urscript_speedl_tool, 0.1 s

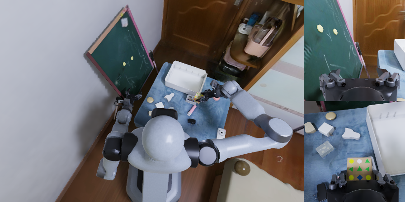R 360 1132 615, -43 86 26, 53 0 85, 56. L -120 1164 713, 23 28 93, 97 0 -23, 90. Camera 1289, 1 89 46, 100 -1 0

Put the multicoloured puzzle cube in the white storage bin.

speedl(in_tool([0.136, 0.227, 0.078, -0.11, 0.01, 0.12]), a=5) # right
rq_move(213) # right
speedl(in_tool([0.000, 0.000, 0.000, 0.00, 0.00, 0.00]), a=5) # left
rq_move(0) # left
